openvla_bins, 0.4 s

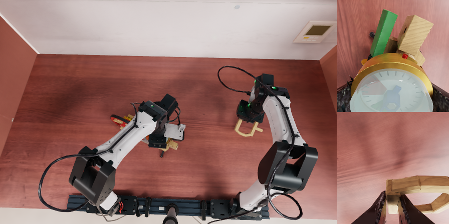R 317 25 869, -8 32 94, 93 38 -5, 14. L -31 103 839, 7 41 91, -10 91 -40, 79. Camera 934, -1 -38 -93

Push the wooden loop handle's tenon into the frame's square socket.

118 135 123 128 122 93 0 128 128 128 128 128 128 103
